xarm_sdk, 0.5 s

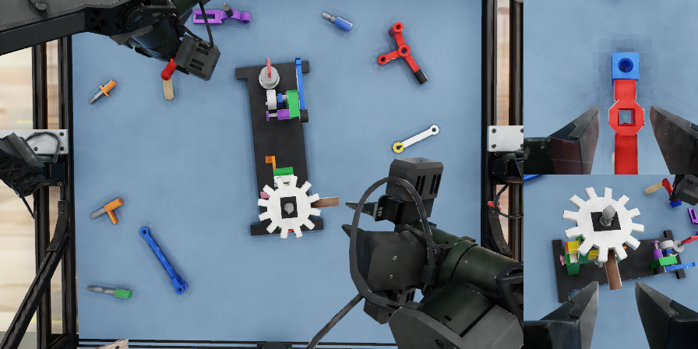R -62 -104 260, 24 56 -80, 97 -9 22, 28. L 218 187 47, 2 -1 -100, -41 -91 0, 39. Camera 4 2 697, -2 3 -100, 0 -100 -3
right.set_servo_cartesian([-61.7, -104.1, 260.1, 164.4, -34.2, 93.4])
right.set_gripper_position(293)
left.set_servo_cartesian([217.6, 186.7, 46.7, -179.9, -1.1, -24.0])
left.set_gripper_position(413)

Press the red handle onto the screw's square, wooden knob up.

right.set_servo_cartesian([-61.9, -104.1, 260.0, 164.4, -34.2, 93.4])
right.set_gripper_position(297)
left.set_servo_cartesian([218.0, 187.4, 41.9, -179.8, -1.0, -24.0])
left.set_gripper_position(421)
